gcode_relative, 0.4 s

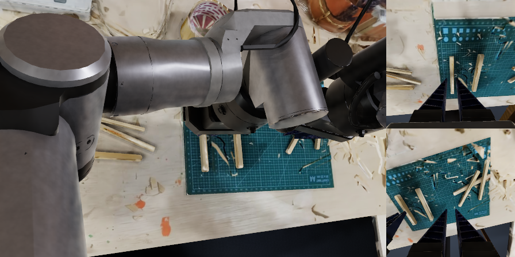R 289 -198 65, 5 -2 -100, -20 -98 1, 21. L 292 -48 34, 0 -5 -100, 4 -100 5, 23. Camera 142 212 703, 21 -32 -92, -3 -94 33

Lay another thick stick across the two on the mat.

T1 G91 G1 X0.0 Y0.0 Z0.0 A0.0 B0.0 C0.0 S22.6
T2 G91 G1 X-3.5 Y28.6 Z24.2 A0.8 B-0.1 C15.9 S22.5
